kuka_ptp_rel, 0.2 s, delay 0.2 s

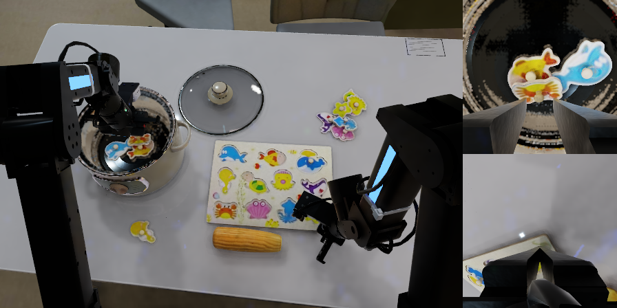R joints 16 122 22 31 2 -45, 239 -175 23, 29 10 -95, -81 55 -19, 0. L joints 5 138 92 -36 7 12, 453 277 90, 10 -6 -99, 13 99 -4, 28. Camera -1 0 850, 46 5 -89, -1 -100 -6

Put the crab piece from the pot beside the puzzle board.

R: PTP_REL {A1 -0.06, A2 0.21, A3 0.14, A4 -0.09, A5 -0.08, A6 -0.32}
L: PTP_REL {A1 -0.02, A2 0.06, A3 0.06, A4 -0.01, A5 -0.12, A6 -0.05}
L: GRIP(29.2)
